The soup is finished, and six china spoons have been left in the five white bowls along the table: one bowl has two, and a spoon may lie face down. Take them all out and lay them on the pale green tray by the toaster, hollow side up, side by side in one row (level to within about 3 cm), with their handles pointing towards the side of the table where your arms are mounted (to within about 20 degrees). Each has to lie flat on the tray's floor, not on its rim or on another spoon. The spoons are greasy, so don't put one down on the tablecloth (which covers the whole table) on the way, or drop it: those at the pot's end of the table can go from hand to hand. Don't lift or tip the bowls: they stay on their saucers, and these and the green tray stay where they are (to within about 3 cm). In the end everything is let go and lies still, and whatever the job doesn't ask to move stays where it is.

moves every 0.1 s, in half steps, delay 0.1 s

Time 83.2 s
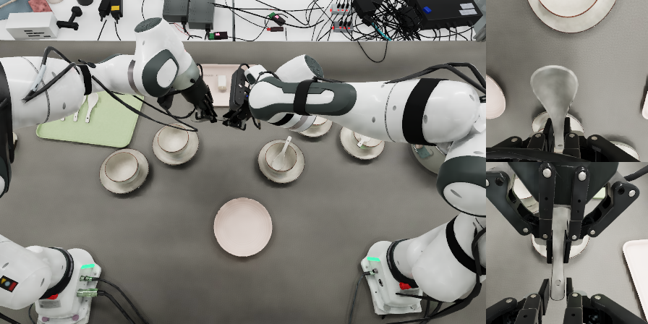C567 R494712377439579503505500600029e605605301 L486709376537592486504513599017e394605295

hold
L498494502
L498494500
L498496500
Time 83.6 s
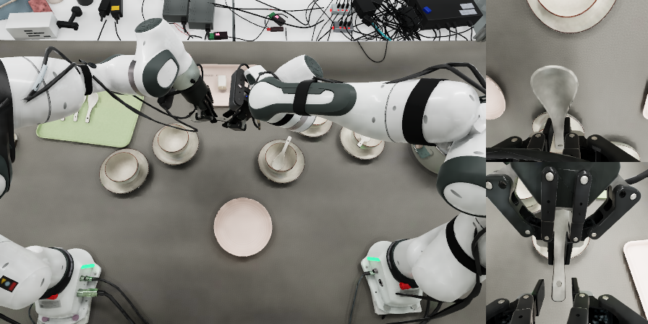C567 R494712377439579503505500600035e605605301 L486710376537592486505513599017e394605296

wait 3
R508490498 L484498499
R516480499 L470498501
R544454496 L430500505
R572432493 L392500508
R619432489486516493500 L349510514502510500490
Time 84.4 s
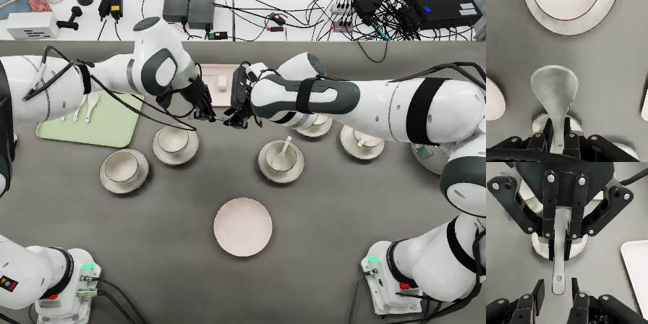C567 R496709378438579503505500600035e608604299 L483710377537592486505513599017e393605296

R653440486476530489500 L323514515506522502490
R677472481461556480500 L313524521508540504490
R685502477451572476500 L317530527510556504490
R683528475445586472500 L323540531510568506490
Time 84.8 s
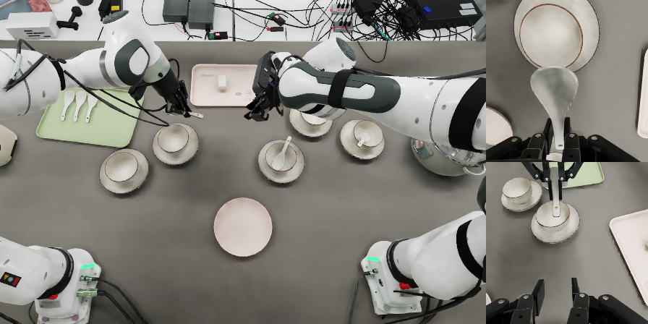C567 R516701378444582503523512597035e617598291 L460713383535592483518511598017e388603296

R677540477445592472500 L326546539510574506490
R673544481449598472500 L332554548508576506490
R671542483453600472500 L336556558506578504490
R669538485459602472500 L335558564504578504490
